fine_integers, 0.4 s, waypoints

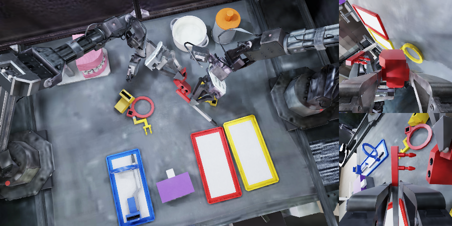R 53 -94 114, -29 79 -55, 68 -23 -69, 9. L 150 -84 93, -70 -56 -44, 65 -25 -72, 43. Camera -159 20 887, 24 -5 -97, -23 -97 -1
5274,-9389,11392,-19169,-9835,-1419,947,15011,-8449,9276,-17855,-18363,15855,4336

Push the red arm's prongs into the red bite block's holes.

5426,-9712,10769,-19368,-9688,-1212,0,15013,-8454,9300,-17856,-18353,15847,0
